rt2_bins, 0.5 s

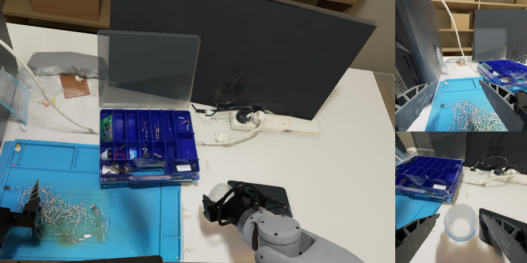R 344 -273 76, 73 16 -67, 21 -98 0, 82. L 357 183 134, 95 -18 -26, -18 -98 1, 83. Camera 1 -6 893, 52 -23 -82, -12 -97 20

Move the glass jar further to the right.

0 129 127 118 127 128 126 112 128 128 128 128 128 128 0
